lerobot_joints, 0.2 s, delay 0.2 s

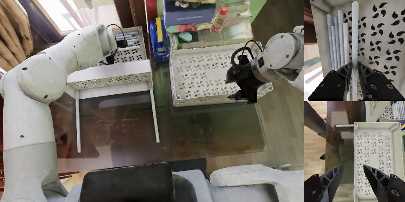R joints -92 45 71 -120 55 0 50, 287 -307 229, 1 26 -97, 100 -2 0, 47. L joints -5 -86 61 -54 -69 23 -23, 594 116 32, 35 2 -94, -94 -3 -35, 11. Camera 96 -49 892, 27 1 -96, -11 -99 -4
{"right_j1.pos": -92.1, "right_j2.pos": 44.9, "right_j3.pos": 71.0, "right_j4.pos": -120.4, "right_j5.pos": 55.0, "right_j6.pos": 0.4, "right_j7.pos": 49.8, "right_grip.pos": 60, "left_j1.pos": -4.8, "left_j2.pos": -85.9, "left_j3.pos": 60.9, "left_j4.pos": -54.2, "left_j5.pos": -69.1, "left_j6.pos": 22.9, "left_j7.pos": -23.4, "left_grip.pos": 14}

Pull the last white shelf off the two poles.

{"right_j1.pos": -92.1, "right_j2.pos": 44.9, "right_j3.pos": 71.0, "right_j4.pos": -120.4, "right_j5.pos": 55.0, "right_j6.pos": 0.4, "right_j7.pos": 49.8, "right_grip.pos": 61, "left_j1.pos": -4.6, "left_j2.pos": -85.7, "left_j3.pos": 61.1, "left_j4.pos": -53.9, "left_j5.pos": -68.8, "left_j6.pos": 22.2, "left_j7.pos": -23.5, "left_grip.pos": 30}
